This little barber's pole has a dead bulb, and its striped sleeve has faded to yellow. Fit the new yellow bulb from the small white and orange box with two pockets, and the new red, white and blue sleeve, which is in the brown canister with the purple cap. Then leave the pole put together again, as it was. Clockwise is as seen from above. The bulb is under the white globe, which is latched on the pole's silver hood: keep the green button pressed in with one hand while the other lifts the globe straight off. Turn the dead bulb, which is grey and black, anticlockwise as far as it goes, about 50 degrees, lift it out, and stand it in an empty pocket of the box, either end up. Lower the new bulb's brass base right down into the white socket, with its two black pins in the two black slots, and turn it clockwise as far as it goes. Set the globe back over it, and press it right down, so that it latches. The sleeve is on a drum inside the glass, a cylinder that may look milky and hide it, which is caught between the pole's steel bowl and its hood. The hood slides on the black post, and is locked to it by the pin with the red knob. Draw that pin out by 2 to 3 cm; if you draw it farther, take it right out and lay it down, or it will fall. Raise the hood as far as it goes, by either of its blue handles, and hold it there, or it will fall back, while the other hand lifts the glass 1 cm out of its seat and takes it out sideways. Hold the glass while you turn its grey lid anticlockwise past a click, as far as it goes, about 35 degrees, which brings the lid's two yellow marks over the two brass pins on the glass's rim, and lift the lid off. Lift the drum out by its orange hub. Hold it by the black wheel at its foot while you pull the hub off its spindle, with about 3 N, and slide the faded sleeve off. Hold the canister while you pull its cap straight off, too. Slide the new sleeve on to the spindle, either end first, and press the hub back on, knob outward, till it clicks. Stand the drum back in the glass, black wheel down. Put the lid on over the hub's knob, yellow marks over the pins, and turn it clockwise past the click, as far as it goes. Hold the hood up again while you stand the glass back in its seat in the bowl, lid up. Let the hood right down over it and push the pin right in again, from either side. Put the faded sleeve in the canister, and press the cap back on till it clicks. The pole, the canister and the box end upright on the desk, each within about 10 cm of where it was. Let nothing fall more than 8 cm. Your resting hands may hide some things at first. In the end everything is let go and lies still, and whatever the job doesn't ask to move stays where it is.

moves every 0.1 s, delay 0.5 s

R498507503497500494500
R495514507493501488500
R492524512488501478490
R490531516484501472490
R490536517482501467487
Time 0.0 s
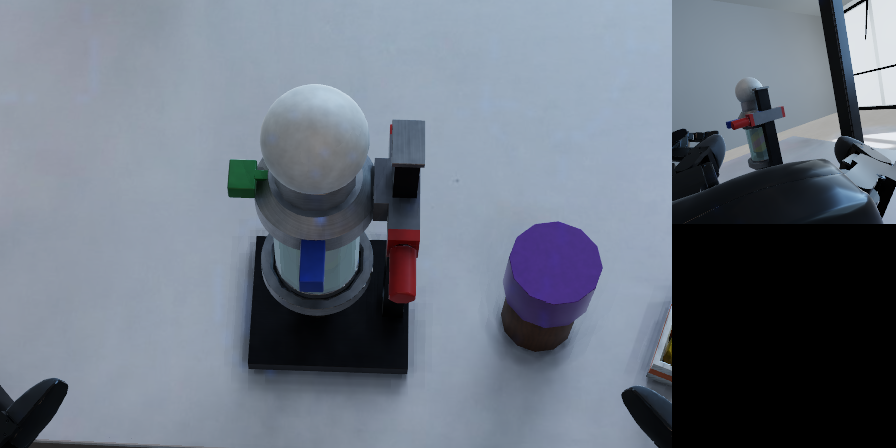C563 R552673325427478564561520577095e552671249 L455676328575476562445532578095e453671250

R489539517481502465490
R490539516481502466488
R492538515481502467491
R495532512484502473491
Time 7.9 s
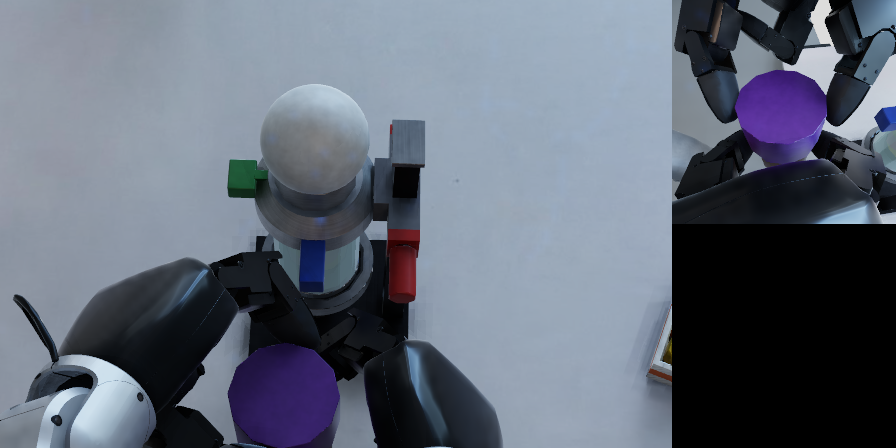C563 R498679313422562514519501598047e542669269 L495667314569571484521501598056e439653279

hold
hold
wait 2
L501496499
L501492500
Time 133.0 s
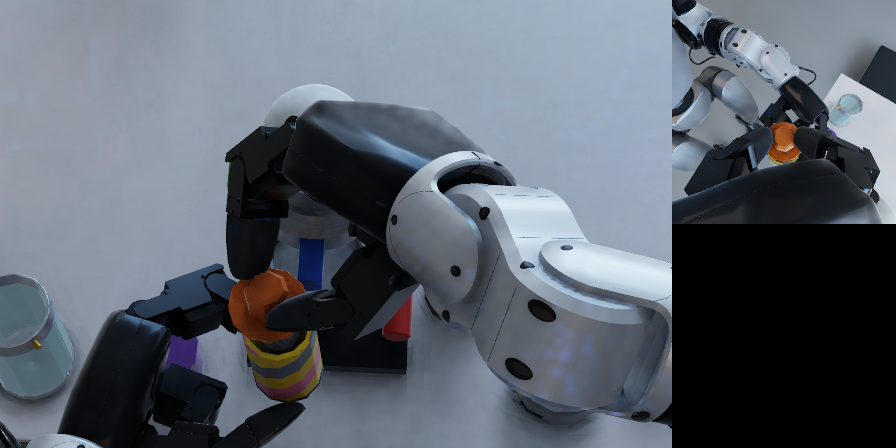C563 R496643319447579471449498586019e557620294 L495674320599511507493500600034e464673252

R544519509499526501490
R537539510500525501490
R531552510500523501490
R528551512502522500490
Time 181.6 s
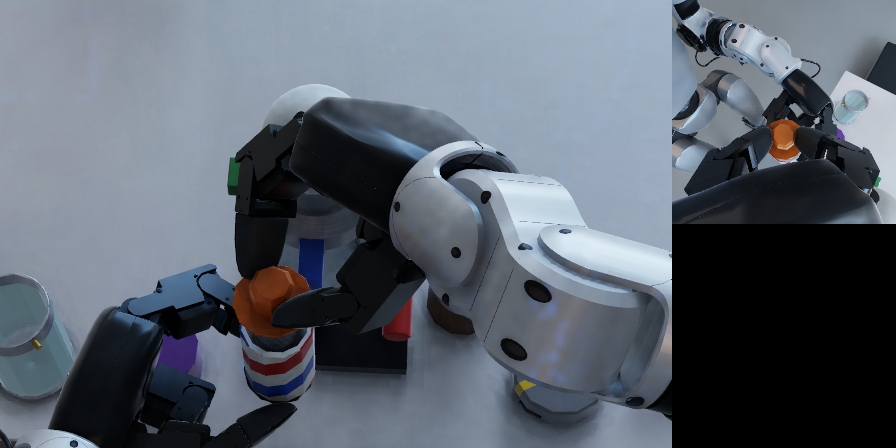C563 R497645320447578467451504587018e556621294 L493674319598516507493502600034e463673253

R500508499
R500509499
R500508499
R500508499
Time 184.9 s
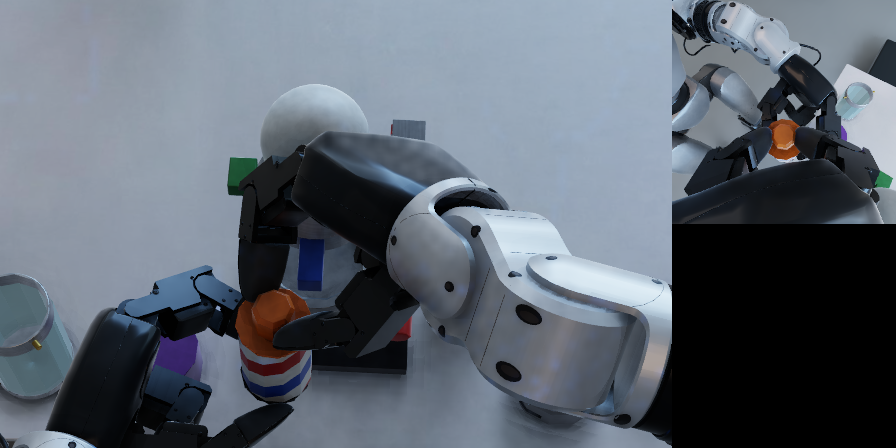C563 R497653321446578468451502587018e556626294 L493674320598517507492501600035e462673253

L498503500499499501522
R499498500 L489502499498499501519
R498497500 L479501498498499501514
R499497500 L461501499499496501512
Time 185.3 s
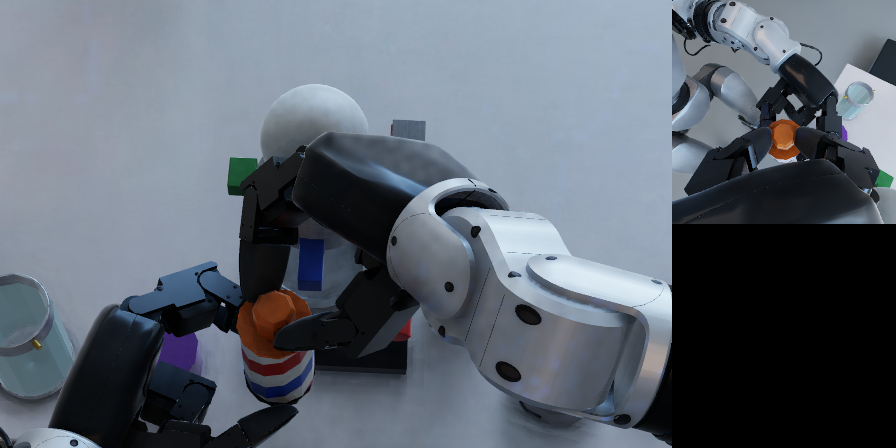C563 R497653321447578468451502587018e556626294 L494673319599516506493501600036e462673253

R499497501 L447503500499493501509
R499498501 L437509505498487502511
L433515508497482502510
L430520510497479502512
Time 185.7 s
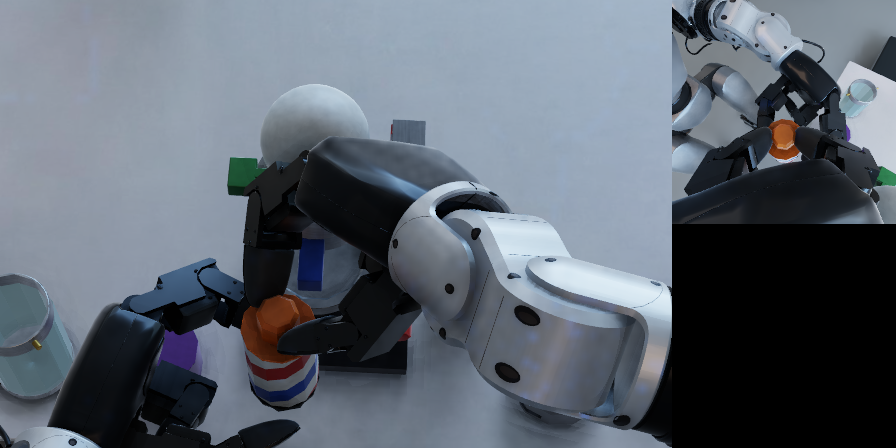C563 R497654321447578467452504588018e556627294 L492672319599516505495501600051e461673253

L429521510498478503510
L428522511498477503512
L428521511498476504510
L442531510497476504512
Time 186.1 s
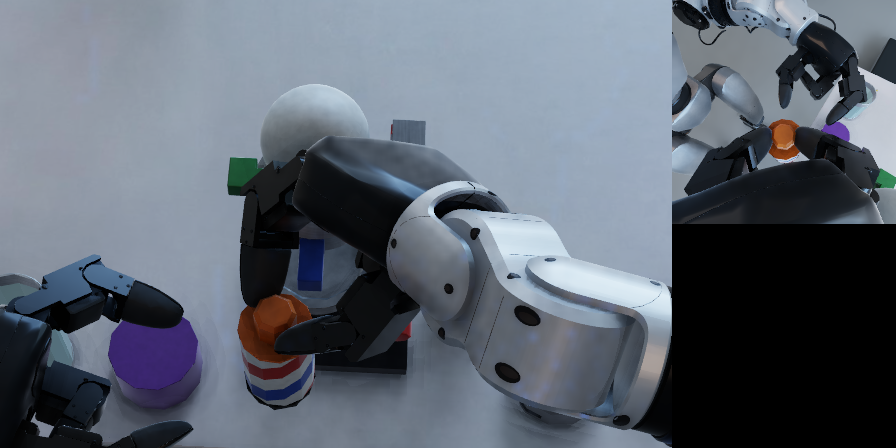C563 R497654320447578467451503587018e556627294 L473674321597517516483501599057e455672252

L456540509497476504511
L479540506497481504510
L494535503497486503508
L499521500498492503507
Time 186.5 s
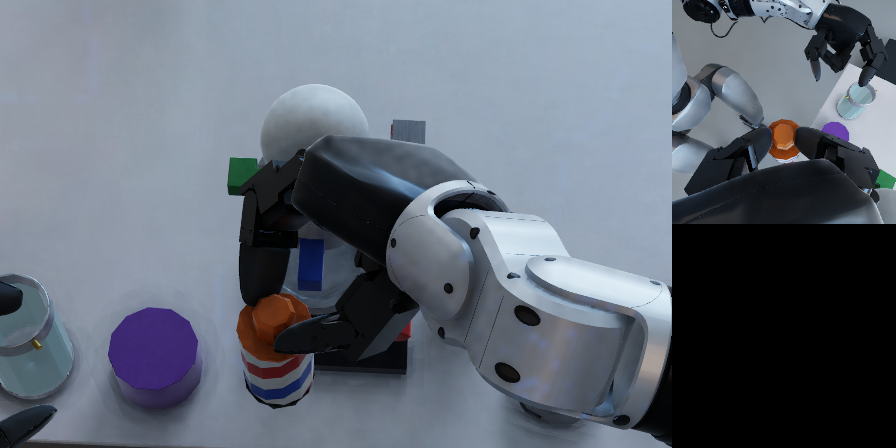C563 R497654320447578467451503587018e556626294 L451681326590520539460501591064e452671253

L497511499498497503506
L495505498499499503506
L496504498498499502505
L495503498498499502505
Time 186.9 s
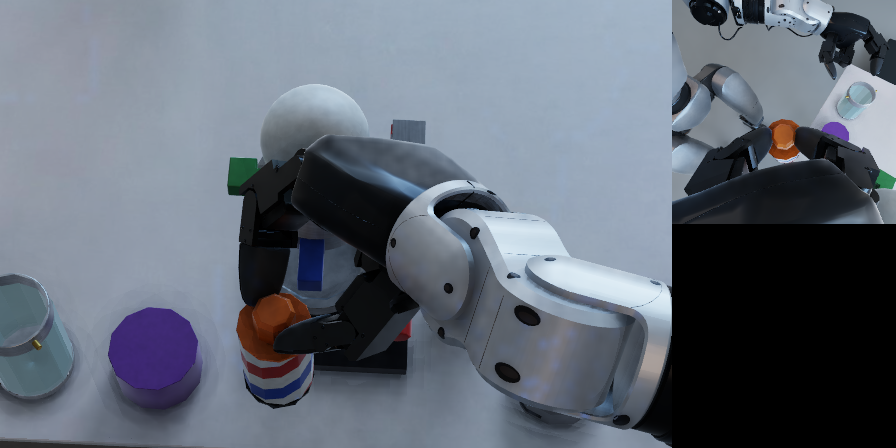C563 R497654320447578467451503587018e556626294 L443693330578522559440502580070e453671256

L496502498498499502505
L497502499499500501505
L497501499500500501505
L498502499
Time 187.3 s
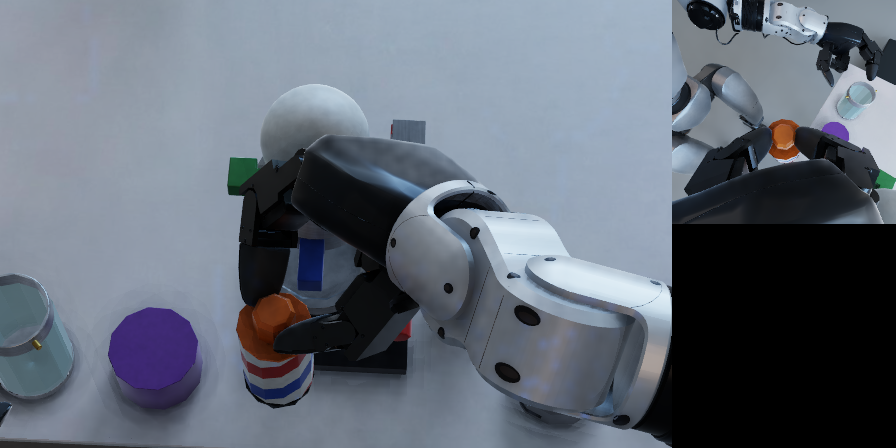C563 R497654320447578468451503587018e556626294 L444695330576523560438502578072e454671257

hold
hold
hold
hold
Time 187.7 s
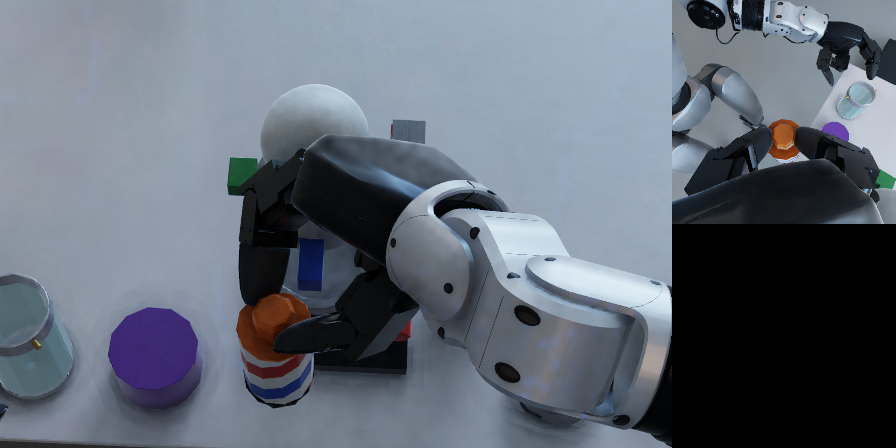C563 R497654321447578468451503587018e556626294 L443695330576525560437502578072e454671257

L506501505
L512503510
L517506514
L520508514
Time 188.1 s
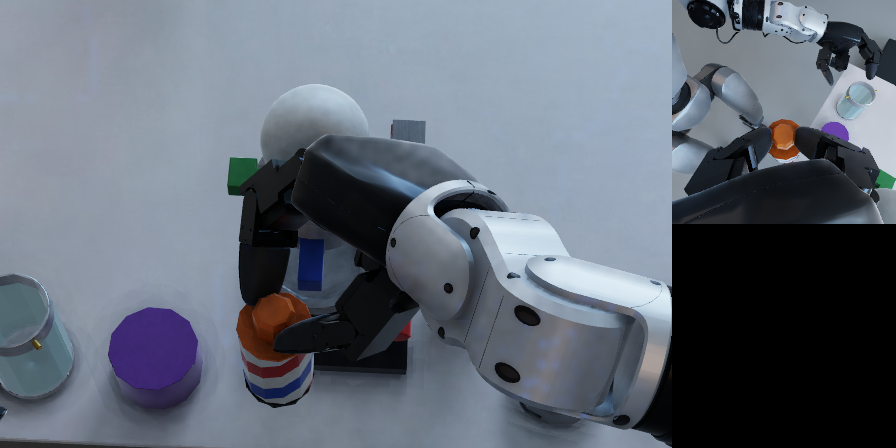C563 R497654321447578468451503587018e556626294 L443695330576525560438502578072e454671257

L520507513
L519507513
L513504508
L508503504
L505501501500500500460
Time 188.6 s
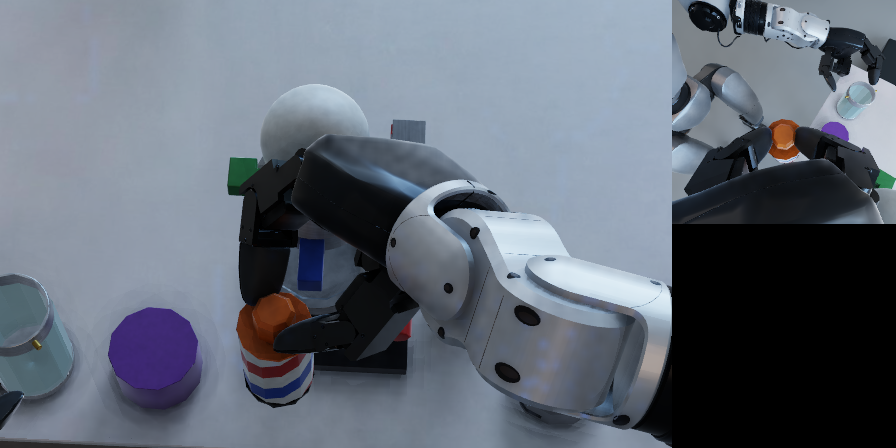C563 R497654321447578468451503587018e556626294 L446697333575525561437501577072e455671259

L504500501500500500460
L504500501500501500460
L504499501500501500460
L503499501500501500460
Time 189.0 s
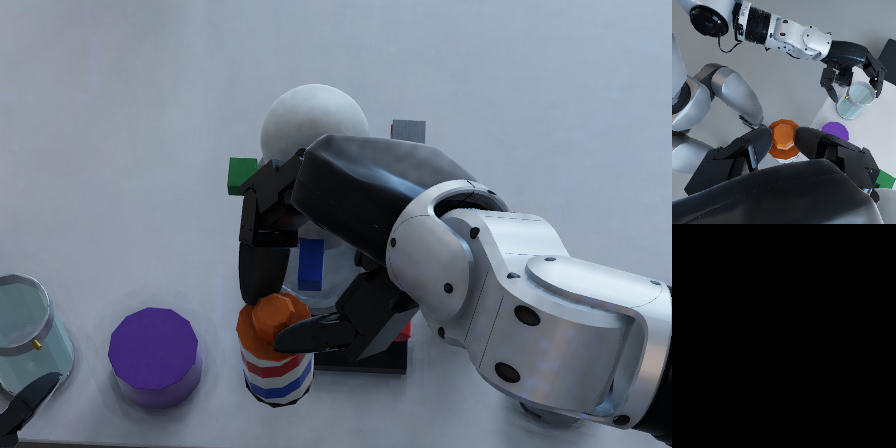C563 R497654321447578468451503587018e556626294 L450698336575525561437501577072e457671262

L502499501500500500460
hold
hold
hold
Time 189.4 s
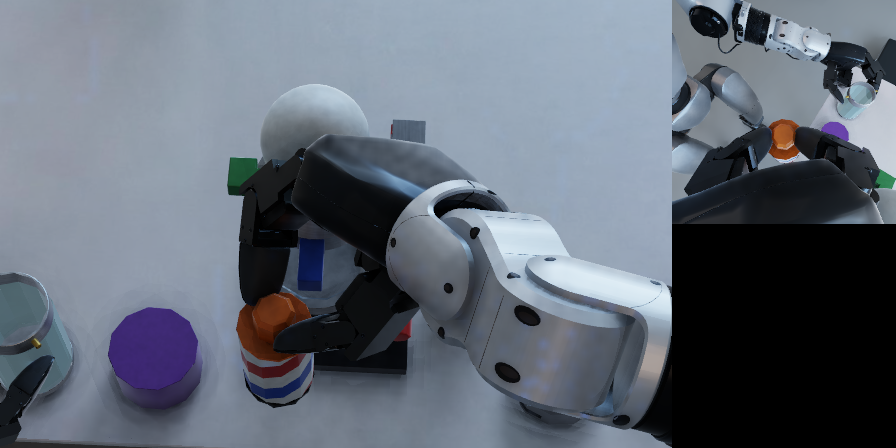C563 R497654321447578468451503587018e556626294 L451698336575525561436502577051e457671262

hold
R499491499 L500489500
R497482499 L500478500
R497476498 L504468499500504500490
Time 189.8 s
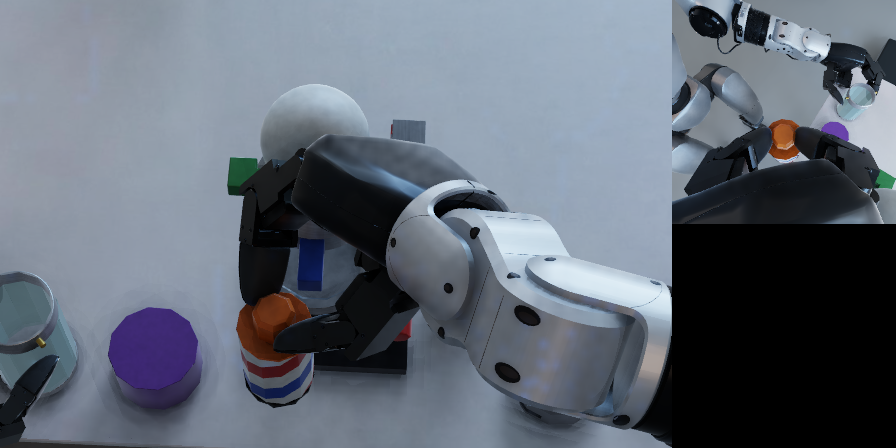C563 R497654321447578468451503587018e556626294 L451698336575526561437502577051e458671262

R497477498 L508463498500507500490
R496477498 L521461492500512500490
R496476498 L530460487500516500490
R496478497 L541466483500522500490
R496480498 L548473481500525500490
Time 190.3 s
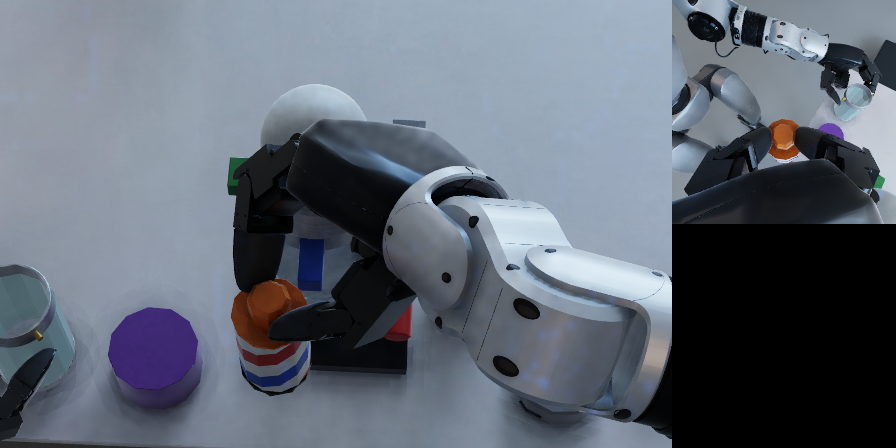C563 R496648321447579469451501587018e555623294 L452693336576525560437502578051e458672260

R497489498 L552481480500525501490
R499497499 L553484479500524501490
R500502499 L551486479500522501490
L549487479500521500490
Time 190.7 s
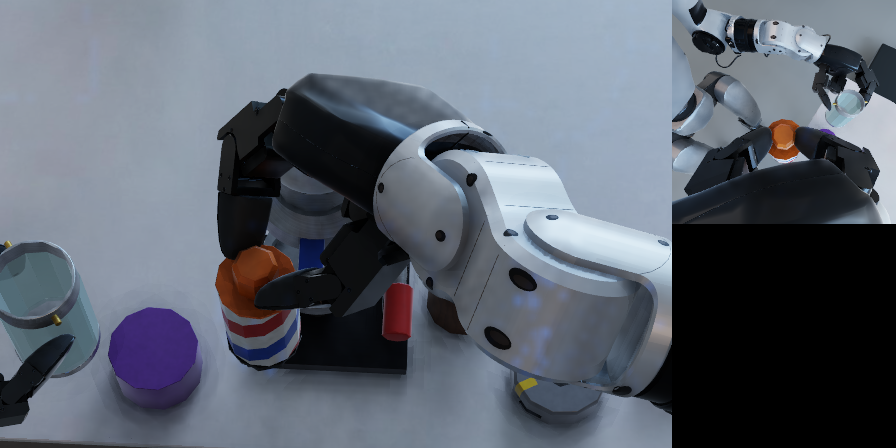C563 R495639321447579469451501587018e554618295 L461679332586525545453502588051e458672258

L539490483500517500490
R500501499 L531492486499514500490
L518495492499508500490
L508497497500503500490
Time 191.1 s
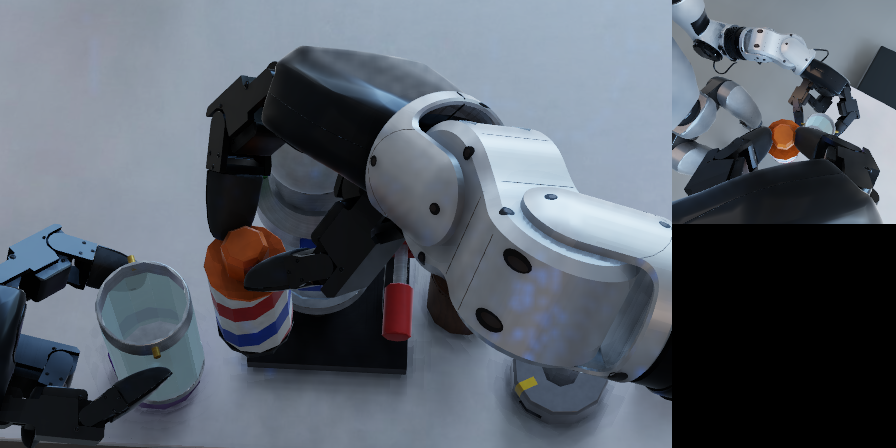C563 R494636321447579469451501587018e552615295 L479673325595525519480501598051e458672257

L502500499
hold
hold
R500503500
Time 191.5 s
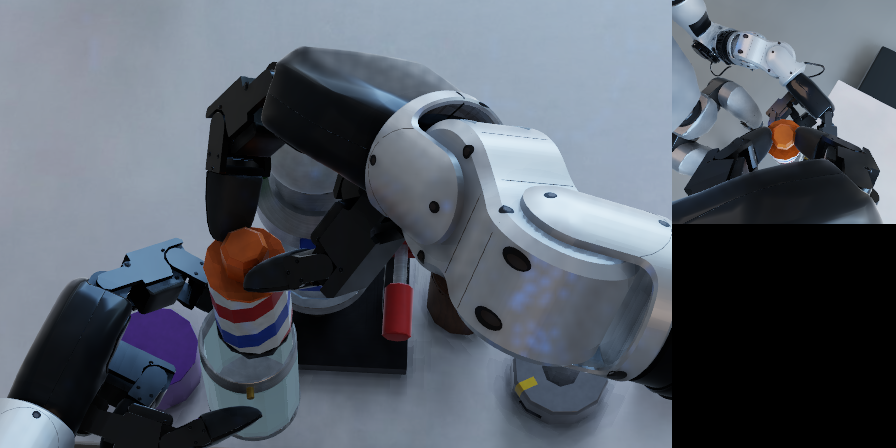C563 R494636320447578468451502587018e552615295 L490670320597526501498502600051e459672257

R501505500
R502507500499500501490
R502508499
R502507499
R502506500501499502490
R501506500
